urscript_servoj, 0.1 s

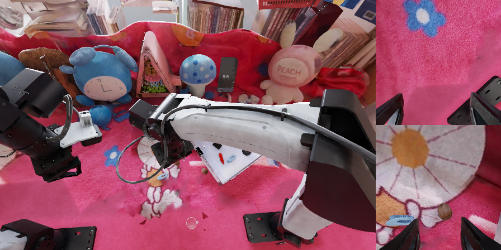R joints 56 111 82 -59 0 28, 205 -9 50, 1 2 -100, 46 -89 -1, 44. L joints -19 73 62 -80 0 36, 182 246 134, -2 0 -100, -82 -57 1, 69. Camera 35 -26 547, 50 -7 -86, -7 -100 4
servoj([0.9705, 1.9358, 1.4266, -1.0377, -0.0013, 0.4958]) # right
rq_move(141) # right
servoj([-0.3249, 1.2765, 1.0800, -1.3881, 0.0052, 0.6338]) # left
rq_move(75) # left

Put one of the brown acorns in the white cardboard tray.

servoj([0.9696, 1.9480, 1.3652, -0.9977, -0.0066, 0.4952]) # right
rq_move(140) # right
rq_move(74) # left
